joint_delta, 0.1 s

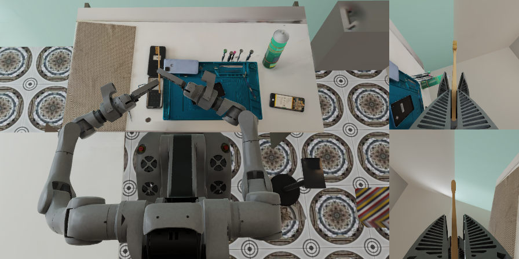R joints -77 -10 -4 -86 75 -54 31, 566 70 223, 46 87 18, 35 1 -94, 34. L joints 83 41 8 -84 -94 48 -45, 527 95 209, 47 -87 17, -34 0 94, 9. Camera -6 -43 1244, 31 -1 -95, -2 -100 1

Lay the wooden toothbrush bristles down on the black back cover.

R502500500503499501501466 L500500500500500500500494
